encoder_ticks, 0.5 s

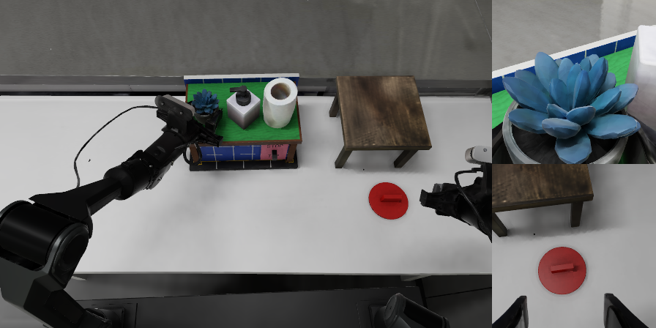R joints -31 46 -54 14 66 -22, 202 -358 283, 59 -10 -80, -17 -99 0, 45. L joints -24 106 -52 16 -33 -12, 453 88 176, 83 -47 -31, -50 -87 -1, 59. Camera 3 5 849, 42 -1 -91, -2 -100 0
1693,2575,1434,2212,2802,1794,45,1776,3251,1462,2228,1671,1912,59

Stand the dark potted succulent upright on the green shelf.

1693,2575,1434,2212,2802,1794,45,1780,3242,1475,2232,1666,1910,72
